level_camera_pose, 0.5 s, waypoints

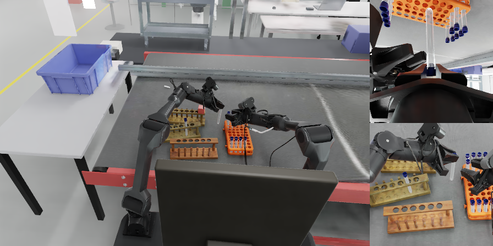R 225 728 976, -68 31 67, -70 -1 -71, 31. L 172 689 995, 81 52 26, -33 4 94, 14. Camera 927, 0 63 78, 100 0 0
R556682494432531567430499429031 L543672499581552526467504594014

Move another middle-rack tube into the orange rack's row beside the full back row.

R557682494432531567429499429032 L543670502580550533462500593008
